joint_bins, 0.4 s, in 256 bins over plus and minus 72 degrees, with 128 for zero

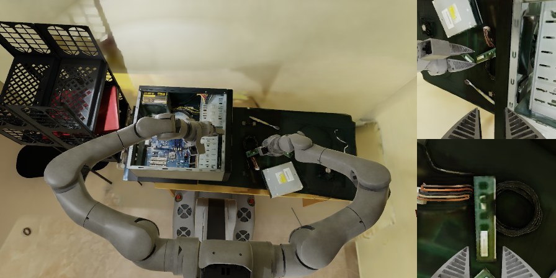R joints 32 -58 -138 -111 10 -22 33, 507 -249 59, 24 11 -96, 89 38 27, 37. L joints -34 68 110 -126 17 -20 -40, 481 14 306, 28 -56 -78, 0 81 -58, 29. Camera 51 58 1377, 35 0 -94, 4 -100 2

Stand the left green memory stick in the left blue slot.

123 130 129 131 127 128 122 78 128 128 128 128 128 128 128 64
